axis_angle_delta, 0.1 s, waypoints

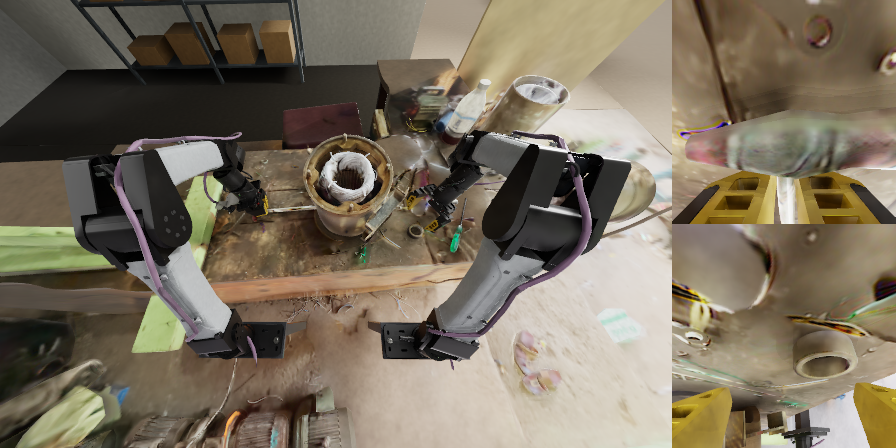R 336 -269 52, -22 40 -89, -86 -50 -1, 75. L 378 237 25, -6 -23 -97, 99 11 -8, 11. Camera 55 -16 575, 44 2 -90, 0 -100 -2

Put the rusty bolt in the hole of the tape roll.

right position: 5.0 2.0 0.0; rotation: 0.27 0.22 -0.94 14.2; gripper: 7.6
left position: 0.0 0.0 0.0; rotation: 0.43 -0.72 0.55 0.3; gripper: 0.0
